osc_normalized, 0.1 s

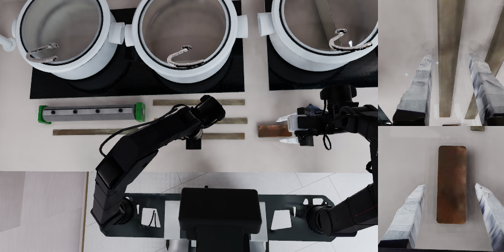R 261 -200 51, -2 71 -70, 100 2 0, 59. L 249 70 17, 1 0 -100, 100 1 1, 38. Camera 149 -2 851, 15 11 -98, 2 -99 -11

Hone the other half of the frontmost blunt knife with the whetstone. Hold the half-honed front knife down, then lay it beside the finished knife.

[0.001, 0.015, -0.022, 0.000, 0.000, 0.000, -0.19, 0.001, 0.027, 0.014, 0.000, 0.000, 0.000, 0.22]
